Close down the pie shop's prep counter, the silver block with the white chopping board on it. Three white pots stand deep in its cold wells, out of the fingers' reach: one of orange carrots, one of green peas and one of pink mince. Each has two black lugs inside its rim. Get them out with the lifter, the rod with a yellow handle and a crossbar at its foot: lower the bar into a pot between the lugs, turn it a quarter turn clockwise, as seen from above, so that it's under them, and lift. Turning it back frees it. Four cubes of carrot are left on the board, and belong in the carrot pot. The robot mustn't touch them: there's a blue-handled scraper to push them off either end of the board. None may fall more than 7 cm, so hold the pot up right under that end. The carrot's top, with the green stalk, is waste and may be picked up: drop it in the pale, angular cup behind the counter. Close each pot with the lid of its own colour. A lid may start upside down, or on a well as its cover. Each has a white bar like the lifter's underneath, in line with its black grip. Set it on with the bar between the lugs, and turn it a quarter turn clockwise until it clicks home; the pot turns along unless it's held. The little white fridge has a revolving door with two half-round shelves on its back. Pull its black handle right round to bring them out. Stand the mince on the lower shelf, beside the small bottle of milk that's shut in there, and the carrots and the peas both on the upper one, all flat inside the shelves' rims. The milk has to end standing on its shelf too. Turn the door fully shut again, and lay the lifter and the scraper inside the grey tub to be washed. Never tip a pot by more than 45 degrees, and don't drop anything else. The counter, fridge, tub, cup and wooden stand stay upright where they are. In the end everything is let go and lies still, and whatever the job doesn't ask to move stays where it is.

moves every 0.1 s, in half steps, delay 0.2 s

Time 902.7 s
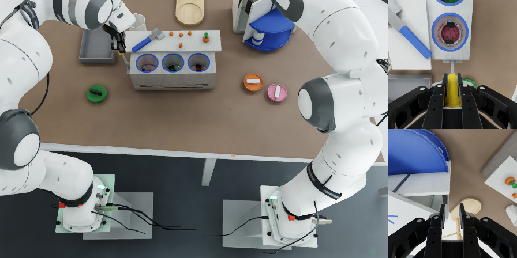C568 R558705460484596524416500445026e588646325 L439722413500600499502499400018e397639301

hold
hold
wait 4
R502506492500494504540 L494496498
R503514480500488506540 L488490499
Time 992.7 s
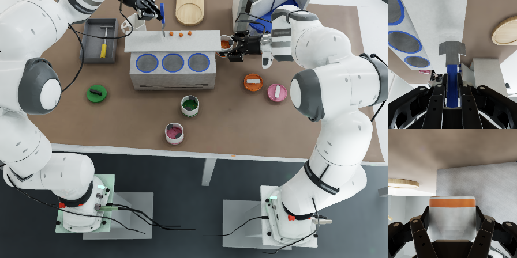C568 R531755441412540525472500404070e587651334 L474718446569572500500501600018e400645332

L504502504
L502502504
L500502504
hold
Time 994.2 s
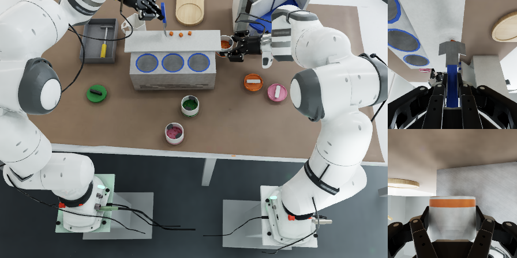C568 R531755441412540525472500404070e587651334 L475718446571571500500499600018e400645332

L502530500
L502526502
L508516504
L512508503
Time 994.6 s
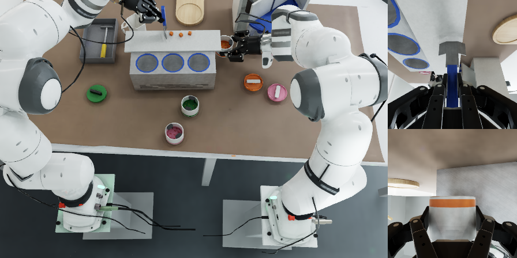C568 R531755441412540525472500404070e587651334 L474721446571571501500499600018e401645332

L528502502
L540500504
L552500503498502500490
L562500505
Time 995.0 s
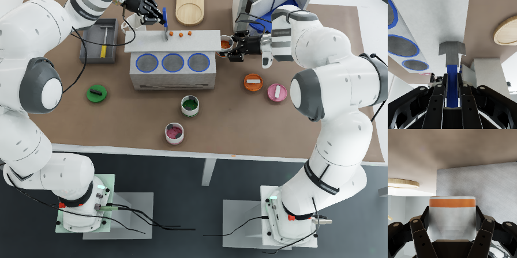C568 R531755441412540525472500404070e587651334 L475723446570571501500499600018e401645333

L567498508
L569498512496500500490
L567498512496502500490
L565498514496504500490
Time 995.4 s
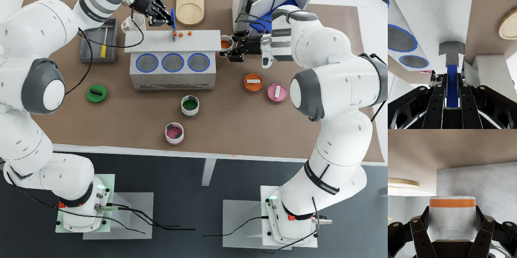C568 R531755441412540525472500404070e587651334 L484723444571571500502498600018e403646334

L563498515496508500490
L563498515498512502490
L563500513498514504490
L563500509496516504490
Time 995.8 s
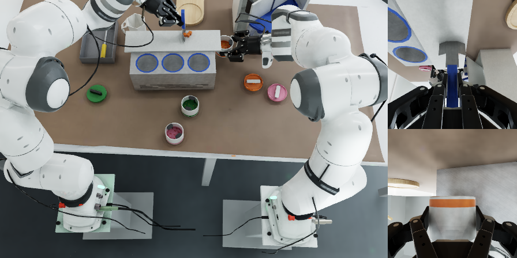C568 R531755441412540525472500404070e587651334 L494723444572570498505498600018e405648337

L562500507496516504490
L560498505496516504490
L560498503496512506490
L562498499494508506490
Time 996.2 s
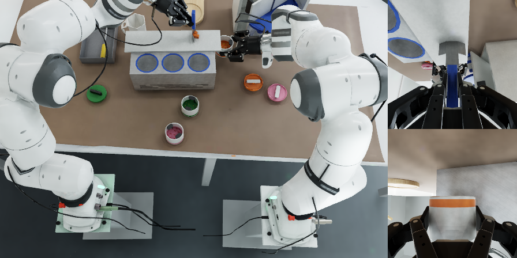C568 R531755441412540525472500404070e587651334 L503723443572569493513497599018e408651342

L562498497494504506490
L560498497496500504490
L558498501496496504490
L556498505498492506490
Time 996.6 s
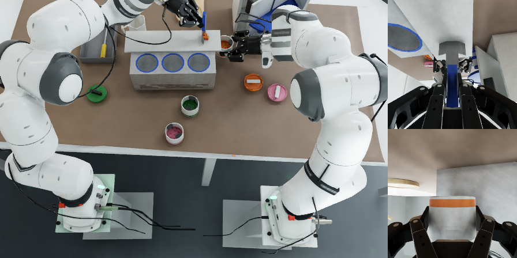C568 R531755441412540525472500404070e587651334 L513723441571569489517498598018e411653345

L552498505498488506490
L548498507498486506490
L542498508498486504490
L535498510498488504490
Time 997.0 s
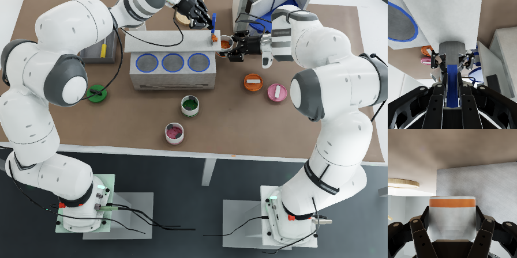C568 R531755441412540525472500404070e587651334 L521723440571570491514498599018e413654345

L531500510498488504490
L529500510498488504490
L527500511498490504490
L527500511498490506490
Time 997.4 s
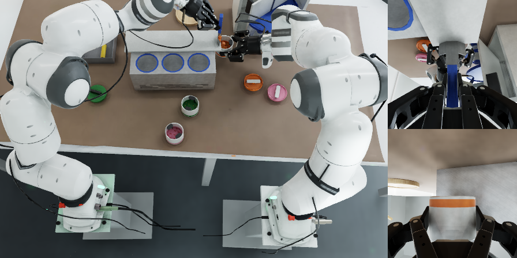C568 R531755441412540525472500404070e587651334 L527723439572569495508499600018e415655345

L521498511498492506490
L517498511498494504490
L511498513
L507498516
